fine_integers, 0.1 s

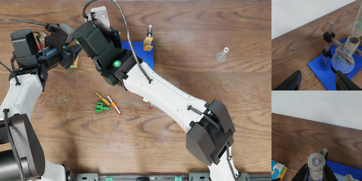R 450 134 256, 84 18 -50, 22 -98 1, 17. L 446 220 189, 69 -58 -42, -65 -76 0, 41. Camera 31 33 906, 32 -1 -95, -1 -100 1
45020,13435,25585,-26223,-2975,-15111,1715,44637,21978,18918,22333,-8187,14226,4097

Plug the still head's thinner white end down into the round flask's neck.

45122,13040,25331,-26125,-2750,-15218,0,44632,21977,18939,22330,-8188,14235,4064
